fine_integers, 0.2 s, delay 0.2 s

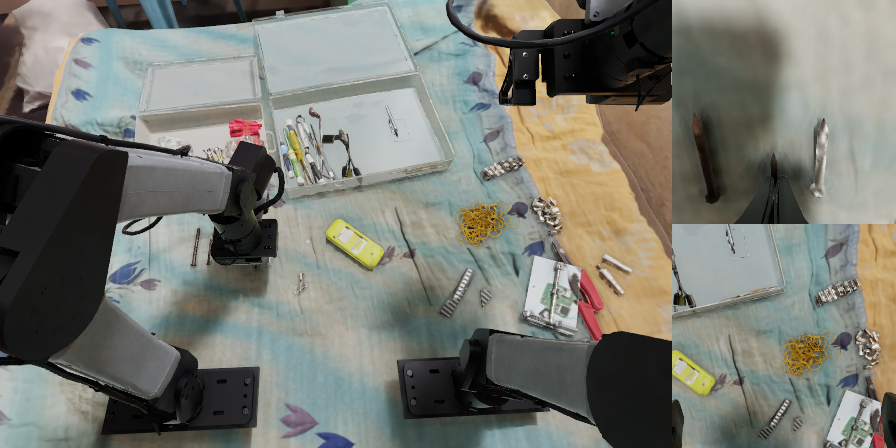R 271 -256 346, 47 -1 -88, -2 -100 0, 98. L 230 126 15, 4 -2 -100, -1 -100 2, 3. Camera -41 3 629, 48 -4 -88, -5 -100 2
27103,-25556,34610,30400,-312,7572,9820,23045,12638,1507,31223,-131,604,275

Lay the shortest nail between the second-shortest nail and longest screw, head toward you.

27093,-25545,34613,30403,-309,7569,9820,24353,13779,1511,31504,115,1378,0
